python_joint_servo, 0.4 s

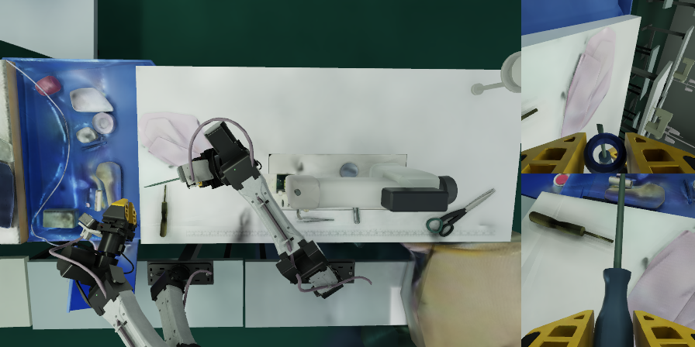R joints 35 133 113 -57 -48 -66, 335 154 109, -30 70 -65, 94 32 -9, 24. L joints 50 61 32 -24 49 -57, 256 340 143, 83 -17 -53, 55 9 83, 23. Camera 451 4 1010, -13 -3 -99, 0 -100 3
right.servo_j([0.611, 2.321, 1.980, -1.000, -0.834, -1.146])
right.gripper.move(0.024)
left.servo_j([0.864, 1.058, 0.567, -0.420, 0.849, -1.003])
left.gripper.move(0.023)

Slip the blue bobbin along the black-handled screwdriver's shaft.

right.servo_j([0.611, 2.321, 1.975, -1.003, -0.834, -1.147])
right.gripper.move(0.000)
left.servo_j([0.806, 1.115, 0.526, -0.271, 0.814, -1.070])
left.gripper.move(0.013)
